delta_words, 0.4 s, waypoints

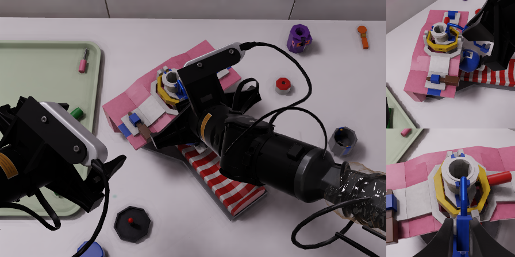R -12 682 365, -30 72 63, 89 -3 45, 11. L -140 574 263, 49 61 62, 74 9 -67, 97. Camera 864, -1 90 43, 100 1 0

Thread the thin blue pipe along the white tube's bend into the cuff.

R right 2 down 2 away 6 tipnear 6 ccw 5 tipright 3 close 11 L right 0 open 1
